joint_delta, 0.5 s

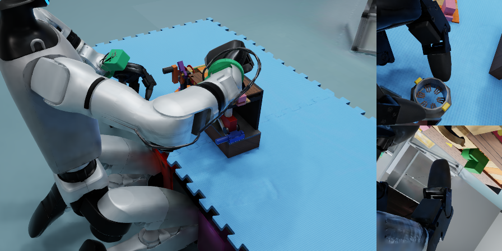R joints -56 -68 66 6 -41 -17 -28, 367 -128 204, 61 2 -79, 22 96 20, 34, tips 5 64 127, 2 107 119, -42 46 51. L joints -25 68 -76 9 -37 -13 19, 254 153 48, -13 -76 -64, -99 15 2, 32, tips -5 -69 129, -7 -109 124, -46 -48 60. Camera -94 -681 655, 41 67 -62, 85 -53 0

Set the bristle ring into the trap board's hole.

R497513482493593483532523t498491501i498506501m500500500 L529453515437449441512468i500500500
